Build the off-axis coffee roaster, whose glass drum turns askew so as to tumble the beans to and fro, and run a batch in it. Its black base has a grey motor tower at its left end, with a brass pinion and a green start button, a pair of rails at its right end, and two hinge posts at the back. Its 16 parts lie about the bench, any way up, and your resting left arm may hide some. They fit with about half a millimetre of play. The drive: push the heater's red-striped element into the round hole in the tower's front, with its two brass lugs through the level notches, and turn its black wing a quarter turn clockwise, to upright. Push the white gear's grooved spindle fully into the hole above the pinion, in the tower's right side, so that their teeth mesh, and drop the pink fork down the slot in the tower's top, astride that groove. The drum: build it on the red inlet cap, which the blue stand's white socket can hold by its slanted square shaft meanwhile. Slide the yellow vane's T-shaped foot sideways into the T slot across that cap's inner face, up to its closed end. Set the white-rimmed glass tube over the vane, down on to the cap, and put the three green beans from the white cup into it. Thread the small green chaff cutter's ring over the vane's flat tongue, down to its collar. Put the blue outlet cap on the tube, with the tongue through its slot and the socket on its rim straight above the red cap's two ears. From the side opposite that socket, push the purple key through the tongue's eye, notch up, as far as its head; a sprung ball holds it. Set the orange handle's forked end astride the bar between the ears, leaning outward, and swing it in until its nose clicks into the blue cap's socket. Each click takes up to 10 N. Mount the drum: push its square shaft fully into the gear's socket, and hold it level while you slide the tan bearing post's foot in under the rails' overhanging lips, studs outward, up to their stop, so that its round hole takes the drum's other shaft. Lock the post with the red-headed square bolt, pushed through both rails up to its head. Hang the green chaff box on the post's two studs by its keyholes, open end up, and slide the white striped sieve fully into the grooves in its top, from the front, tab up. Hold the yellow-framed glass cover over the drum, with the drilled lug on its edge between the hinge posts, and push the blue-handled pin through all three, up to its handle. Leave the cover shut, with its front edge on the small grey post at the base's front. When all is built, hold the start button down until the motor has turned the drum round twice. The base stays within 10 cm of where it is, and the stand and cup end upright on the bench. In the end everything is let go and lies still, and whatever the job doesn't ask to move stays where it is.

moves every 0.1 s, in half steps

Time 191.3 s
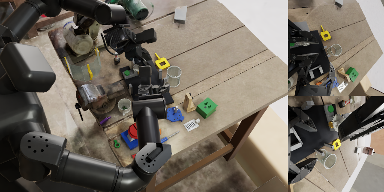C557 R515789454524562575597477488087e497722325 L507767467549585519508517402034e406701491

L524534539494476496500
L523542536496478497500
L527546540497476495500
L523554542496476496500
L523558540496476496500
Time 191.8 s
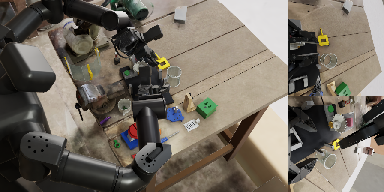C557 R515789454524562575597477488087e497722325 L515776478549583527530513406034e408709489

L524562539496476496500
L522562534496478496500
L512544523497486499500
L508538516498490501500
L514534518497492499500
